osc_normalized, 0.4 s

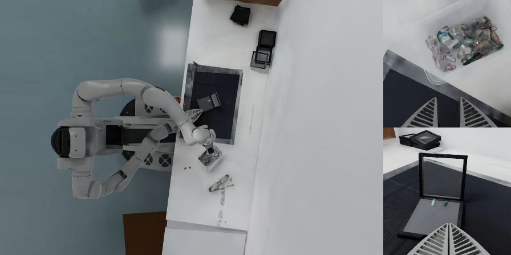R 553 156 24, 76 43 -50, 49 -87 0, 0. L 602 -8 82, 13 -11 -99, -93 -37 -8, 28. Camera 495 112 2003, 0 -3 -100, 100 1 0

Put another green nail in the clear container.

[0.000, 0.000, 0.000, 0.000, 0.000, 0.000, 1.00, 0.004, 0.286, -0.017, 0.036, 0.036, 0.027, 0.52]
